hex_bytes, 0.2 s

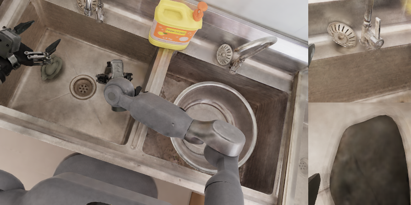R 10 1032 354, -7 86 50, 99 1 12, 88. L -183 678 347, 53 30 79, 83 -1 -55, 88. Camera 852, 18 96 22, 98 -18 0

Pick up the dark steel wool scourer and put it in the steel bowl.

7E27FC83A7EB80582A000800800800800800800000
